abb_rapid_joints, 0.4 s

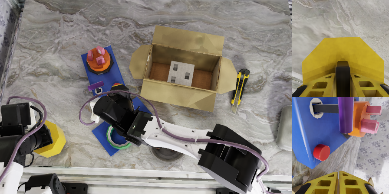R joints 63 118 79 -3 39 -61, 326 115 113, 82 24 -53, 51 15 85, 0. L joints 6 46 39 -63 -6 -13, 166 346 121, 33 15 -93, 39 -92 -1, 14. Camera -3 -5 935, 35 3 -94, 4 -100 -2
T_ROB_R: MoveAbsJ [63.4,117.6,78.5,-3.3,38.6,-60.7], vmax, fine, tool0;
T_ROB_R: g_MoveTo 0.0;
T_ROB_L: MoveAbsJ [6.5,45.7,39.4,-62.6,-6.0,-13.0], vmax, fine, tool0;
T_ROB_L: g_MoveTo 13.8;

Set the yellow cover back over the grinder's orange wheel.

T_ROB_L: MoveAbsJ [-9.0,58.7,52.3,-63.0,-12.5,-18.7], vmax, fine, tool0;
T_ROB_L: g_MoveTo 0.0;
